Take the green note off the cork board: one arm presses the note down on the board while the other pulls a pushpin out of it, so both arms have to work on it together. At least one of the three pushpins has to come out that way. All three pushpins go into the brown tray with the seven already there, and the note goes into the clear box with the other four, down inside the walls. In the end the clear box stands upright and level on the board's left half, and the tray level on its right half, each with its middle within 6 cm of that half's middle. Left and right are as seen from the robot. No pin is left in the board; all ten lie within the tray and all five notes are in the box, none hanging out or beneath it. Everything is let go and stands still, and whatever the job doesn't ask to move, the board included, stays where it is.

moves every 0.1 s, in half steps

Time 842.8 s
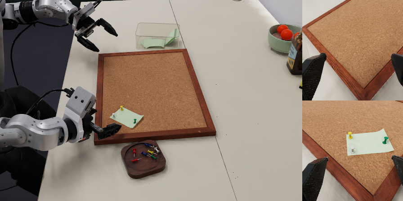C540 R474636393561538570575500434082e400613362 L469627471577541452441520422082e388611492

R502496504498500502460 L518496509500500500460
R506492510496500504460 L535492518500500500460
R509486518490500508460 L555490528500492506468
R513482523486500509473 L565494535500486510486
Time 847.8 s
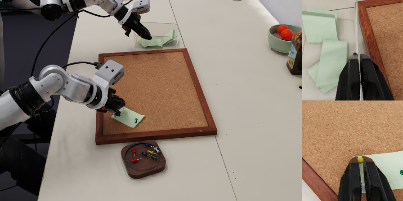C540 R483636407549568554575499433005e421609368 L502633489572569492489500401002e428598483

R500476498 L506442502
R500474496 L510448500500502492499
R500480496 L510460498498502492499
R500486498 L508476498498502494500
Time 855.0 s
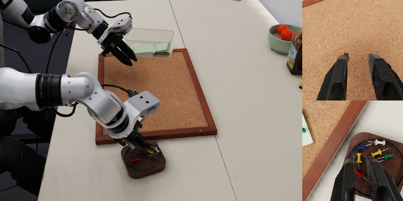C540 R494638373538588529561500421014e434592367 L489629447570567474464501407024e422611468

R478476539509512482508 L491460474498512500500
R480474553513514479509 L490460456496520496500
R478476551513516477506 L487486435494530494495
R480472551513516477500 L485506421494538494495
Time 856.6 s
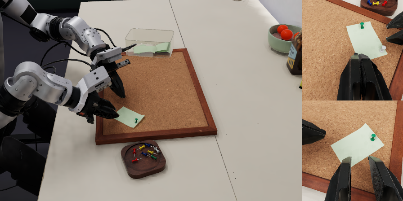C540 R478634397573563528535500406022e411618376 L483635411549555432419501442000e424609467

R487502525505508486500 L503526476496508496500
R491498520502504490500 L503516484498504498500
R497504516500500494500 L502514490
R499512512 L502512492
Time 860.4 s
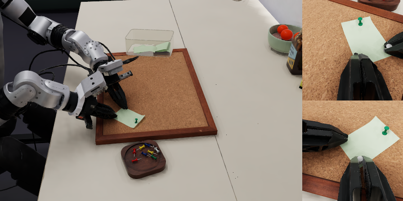C540 R478640400577558526532499405005e404621380 L485641408549551429417503444000e424610464

R506488500 L494508502
R506484502 L494510502
R504480500 L494510502
R504474500 L494510502
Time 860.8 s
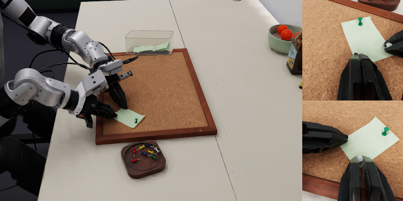C540 R478639400576560526532500405005e406621380 L485641408550551430417503444000e424610464

R504466500 L496508502
R504462500 L496508502
R502466502 L494510502
R498476502 L496508502
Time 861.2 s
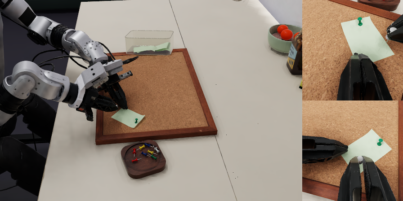C540 R479633400577558525532499405005e408620380 L485641408549551429417503444000e424610464

R498486500 L496508502
R498494502 L496508502
L496510502
L494510502
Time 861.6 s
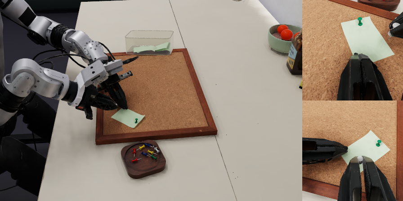C540 R479632400577558525532499405005e409620380 L485641408549551429417503444000e424610464

L496508502
L496508502
L496508502
L496508502
L496508502
L496508502
L496508502
L496508502
L494508502
R505502484500504506508 L496508502
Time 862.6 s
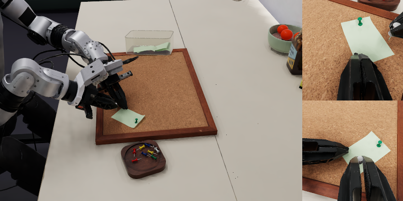C540 R479632400577558526532499405005e410619380 L485641408549551429417503444000e424610464

R511502470500508510500 L496508502
R524502445497514518500 L496510502
R531506427497518524500 L496508502
R525510435497516524500 L496508502
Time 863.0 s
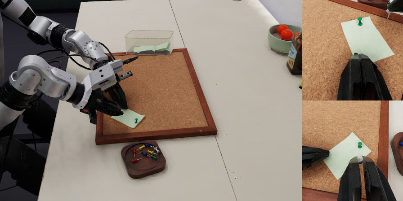C540 R483631392573565518525500403005e416616378 L485641408549551429417503444000e424610464

R521514435499518524500 L494508502
R525510429497520526500 L496508502
R527506433497518522500 L496508502
R527508433499518524500 L496508502
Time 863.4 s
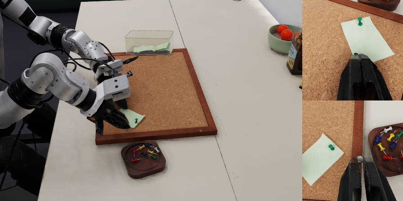C540 R487632381565575511515501401005e424610375 L485641408549551429417503444000e424610464

R527508427499520526500 L496508502
R525506431497520522500 L496508502
R525506429497520522500 L496508502
R529506427495520522500 L496508502
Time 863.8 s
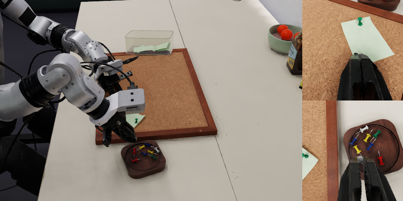C540 R492633371555583504505502400005e431602372 L485641408549551429417503444000e424610464

R527502431495518520500 L496508502
R520520455497512514500 L496510502
R517532467498508510500 L496508502
R523526477496504504500 L496508502
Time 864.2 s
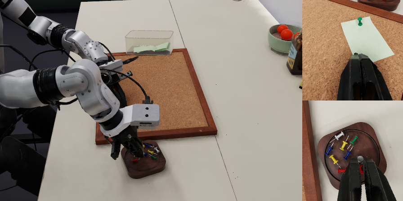C540 R495637364547588500498501400005e436594372 L485641408549551429417503444000e424610464

R523520483 L494508502
R523514487 L496510502
R520516491 L496508502
R510512490 L496508502
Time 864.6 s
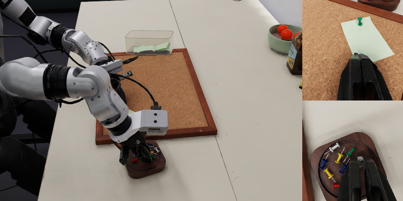C540 R499640363548588499497501400006e440589374 L485641408549551429417503444000e424610464

R504504492 L496508502
R500498492498500500514 L496508502
R498496494 L496508502
R498478504498498496500 L496508502
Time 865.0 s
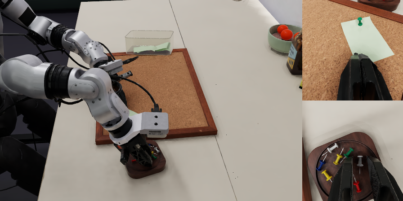C540 R499641363547588499498501400018e439589375 L485641408549551429417503444000e424610464

R497460512498496492495 L496508502
R494456542503488480504 L496508502
R493458564503480468506 L496508502
R498466556503482472505 L496508502
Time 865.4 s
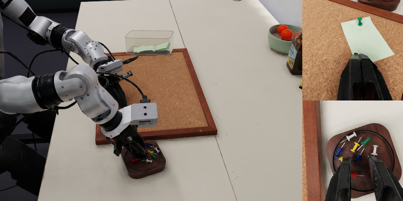C540 R496639370554584504506501400022e433600372 L485641408549551429417503444000e424610464

R499462562505482470500 L496508502
R495466564505482468500 L496508502
R492478558505484472500e464538498 L496508502
R494470554503484470500e462532496 L496510502
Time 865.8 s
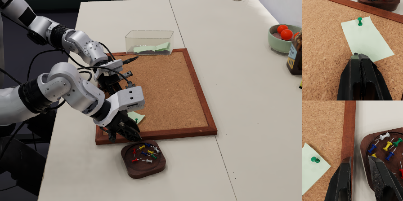C540 R493637380565575512516502401022e426608373 L485641408549551429417503444000e424610464

R493472560503480468500 L496508502
R492478558503482472500 L496508502
R500482550503484474500 L496508502
R502490542503488478500 L494508502
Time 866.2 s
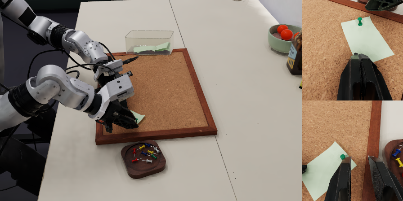C540 R491635389572566521527502404022e420613374 L485641408549551429417503444000e424610464

R500500536503490482500 L496508502
R503496528501492482500 L496508502
R505496516499494486500 L496508502
R508498508498496490500 L496508502
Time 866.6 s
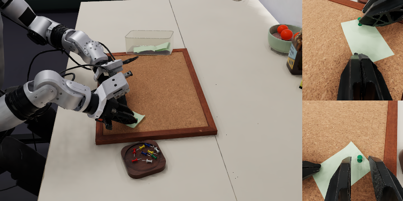C540 R490637394576560526532501405022e416615375 L485641408549551429417503444000e424610464

R508504502 L496508502
R506512496 L496508502
R506516496 L496508502
R508514496 L496508502
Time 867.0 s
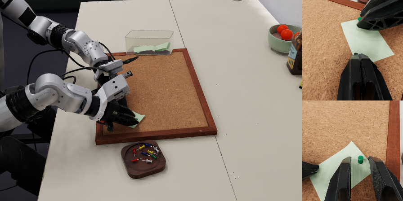C540 R491639395577559526532500405022e416616375 L485641408549551429417503444000e424610464

R506510498 L496508502
R504504496 L496508502
R502502496 L496508502
R502502496 L496510502
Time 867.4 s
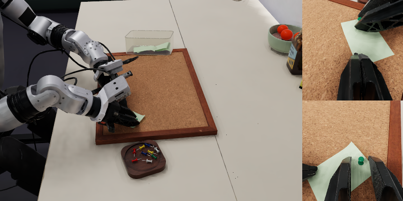C540 R492639395577558526532500405022e415616375 L485641408549551429417503444000e424610464

R502502496 L496508502
R502502496 L496508502
R500502496 L494508502
L496508502
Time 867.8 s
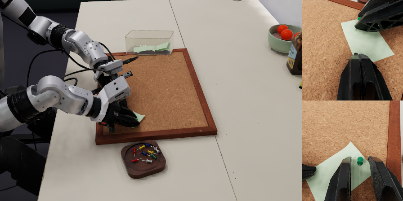C540 R492639394577558525532499405022e415616375 L485641408549551429417503444000e424610464

L496508502
L496510502
L496508502
L496508502
L496508502
L496510502
R500500498500500500478 L496508502
R500500500500500500478 L496508502
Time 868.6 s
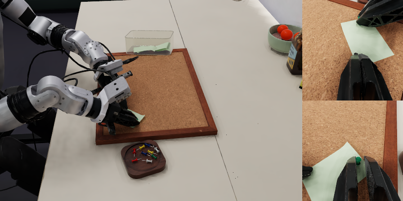C540 R492639394578558524531498405008e416616375 L485641408549551429417503444000e424610464

R498500504502498502490 L494508502
L496508502
L496508502
L496508504
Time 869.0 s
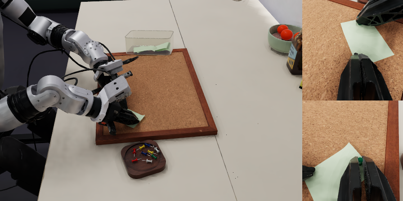C540 R492639394578558525531499405005e416616375 L485641408549551429417503444000e424610464

R500498500 L496508504
R502496500 L496508502
R504492500 L496508502
R506486500 L496510504
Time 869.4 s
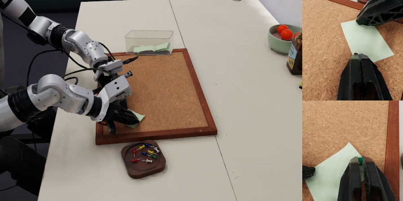C540 R492639394577559525531499405005e416615375 L485641408549551429417503444000e424610464

R504482500 L496508504
R504476500 L496508504
R506466500 L496508504
R508458502500500494496 L498508504
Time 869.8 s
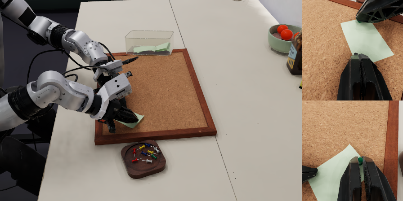C540 R491637394575561525531500405005e417615375 L484641408549551429417502445000e424610464

R508458502500500494496 L498508504
R508460500500500492496 L498508504
R508470498500500492496 L498508504
R510476496500502492496 L498508504
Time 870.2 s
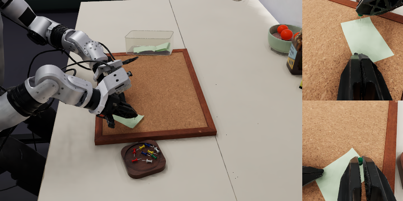C540 R491634395575561526532500405005e418614375 L484641408549551429417502444000e424610464

R510480498500502492496 L498508504
R510482498500500492496 L498508504
R510482500500500492496 L498508506
R510482500500500494496 L498508504
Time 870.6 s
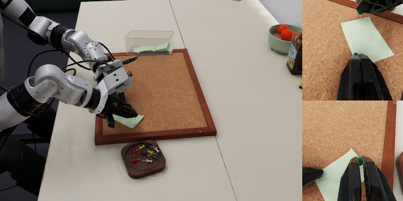C540 R491633394576560525532500405005e419614375 L484641408549551429417502444000e424610464

R508484500 L498508504
R506490500 L498508504
L498508504
L498508504
L498508504
L500508506
L500508504
R501500488500506504508 L498508504
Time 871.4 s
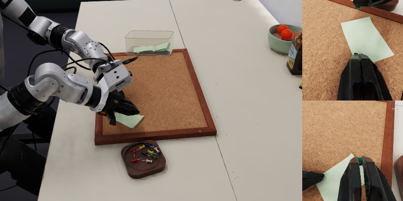C540 R492631394577559526532500405005e419614375 L484641408549551429417502444000e424610464

R501502478500512508500 L498506504
R500506458499522516500 L500502502
R498510446501528522500 L500498500
R497512436503534528500 L500494498
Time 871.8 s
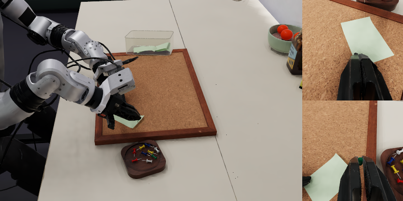C540 R494631387575564515519501402005e423612376 L484641408549552430417502444000e424610464

R493514434503534530500 L500490496
R493516434501534530500 L502482496
R493518434501534530500 L502474494
R493516430499536530500 L506460506
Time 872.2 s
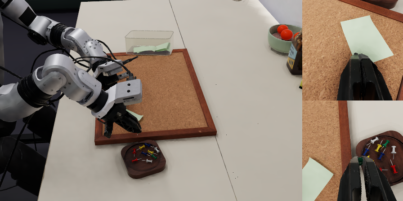C540 R494631377566575502499504400005e429607377 L483641408547555431417501444000e424610464

R493514428499536530500 L511446518496502496500
R491514432499534530500 L518430537494502494536
R491516440499530528500 L524416547492502490536
R490514454497524522500 L524420543490502490525
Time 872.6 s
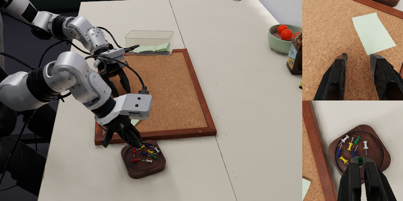C540 R494632366553584491479503402006e435601377 L484635417546558432417499444031e425608470

R494522464497516516500 L524422543490500490507
R501524474498512510500 L524422549490498490500
R505522480498508508500 L524424547492498490500
R511518486496504504500 L526430553490490492500
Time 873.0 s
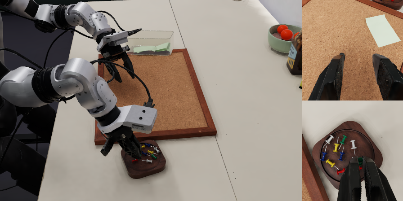C540 R494636362547587488472502404006e436598377 L486629426547558433419497441034e426605476

R512518489 L530432557488484493500
R512514491 L528440551490484494500
R514512493 L526452553490478496500
R516516493 L528458557490472498500
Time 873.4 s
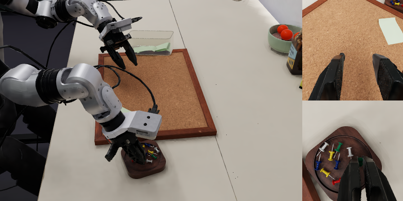C540 R496638361547587486470501405006e437596376 L488625436552558437426493433034e425604480

R510514494 L531458565488466497500
R502510496 L533460569488464497500
R496504498496498504514 L531460571490464498500
R496500498 L533460573490464498500
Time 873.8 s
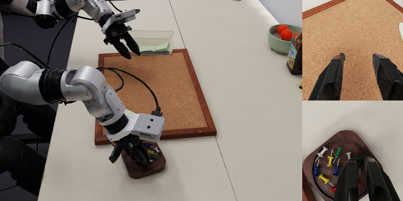C540 R497640360547587486470501405014e438595376 L491624448561559447443486419034e424604481

R494482496496498500500 L531460573490464498500
R494464494494498496495 L533464575490462500500
R491462488491496482509 L531466575492462500500
R483474485491494472511e449560474 L531464571492464500500
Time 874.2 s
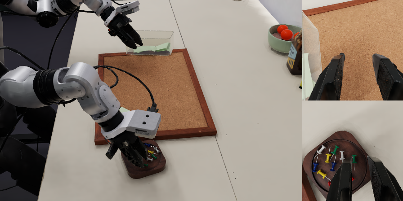C540 R495637358551584484471500404023e436598375 L493624461568562460464481409034e424604482

R488482491493494476508e457548476 L526462545492476494500
R496478502495492478500 L524466539494484492500
R498482504495492482500 L522468537496488492500
R492488496493494482500 L522470541496488492500
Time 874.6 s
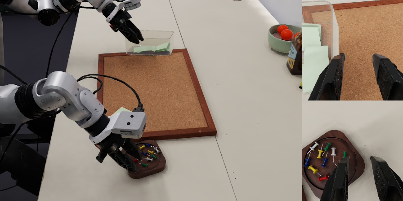C540 R493635356562577482473499404027e428605372 L494624468569564466474477406034e424603483

R496488498495494484500 L523466535497488488500
R498492500497496486500 L521466529499490488500
R500500502498496492500 L521466525499494486500
R500508502500498494500 L519470525501496488500
